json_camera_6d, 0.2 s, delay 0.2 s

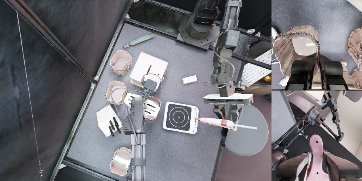R 335 124 598, 22 97 13, 60 -3 -80, 22. L 34 71 817, 14 7 99, -90 -40 16, 2. Camera 914, 0 -21 -98
{"right": {"position": [0.335, 0.124, 0.598], "rotation": [0.772, -0.250, 0.584, 0.598, -0.026, -0.801], "gripper": 0.022}, "left": {"position": [0.034, 0.071, 0.817], "rotation": [-0.406, 0.914, -0.010, -0.903, -0.399, 0.157], "gripper": 0.002}}

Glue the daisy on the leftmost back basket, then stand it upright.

{"right": {"position": [0.335, 0.124, 0.596], "rotation": [0.772, -0.248, 0.585, 0.598, -0.030, -0.801], "gripper": 0.000}, "left": {"position": [0.027, 0.075, 0.832], "rotation": [-0.419, 0.908, -0.020, -0.905, -0.415, 0.096], "gripper": 0.000}}
